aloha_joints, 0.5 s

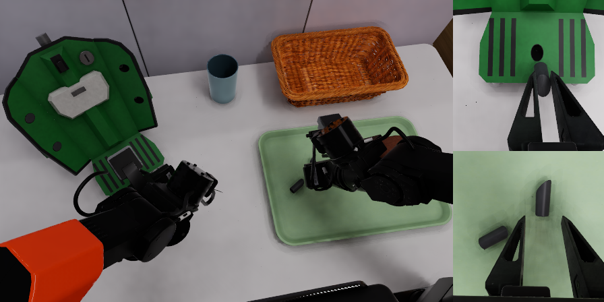R joints 31 99 -53 19 -11 24, 294 -195 44, 47 2 -88, 4 -100 0, 31. L joints -45 107 -57 15 57 -63, 326 184 81, 74 41 -54, 48 -88 0, 13. Camera 69 47 674, 43 -7 -90, -16 -99 0
[-0.780, 1.861, -1.001, 0.266, 0.989, -1.105, 0.14, 0.536, 1.732, -0.924, 0.333, -0.195, 0.424, 0.34]

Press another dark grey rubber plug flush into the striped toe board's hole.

[-0.757, 1.861, -0.976, 0.210, 0.978, -1.066, 0.00, 0.532, 1.733, -0.922, 0.331, -0.195, 0.422, 0.34]
